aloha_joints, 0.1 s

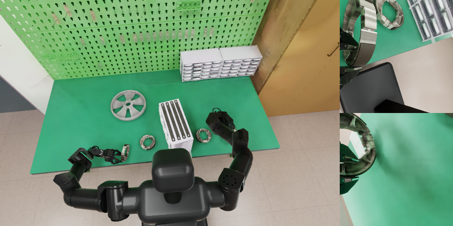R joints -60 -36 93 -60 29 66 81, 488 -471 75, -15 -57 -81, 87 -46 17, 24. L joints -25 66 -61 -66 22 -44 -62, 333 328 58, -6 -75 -66, -96 22 -16, 26. Camera -119 5 1371, 52 -2 -85, -6 -100 -2
[-0.445, 1.158, -1.069, -1.144, 0.388, -0.766, -1.085, 0.24, -1.050, -0.625, 1.618, -1.054, 0.511, 1.148, 1.414, 0.23]

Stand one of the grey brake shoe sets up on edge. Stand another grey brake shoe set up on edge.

[-0.445, 1.154, -1.068, -1.137, 0.390, -0.774, -1.084, 0.00, -1.048, -0.620, 1.615, -1.047, 0.505, 1.147, 1.406, 0.00]
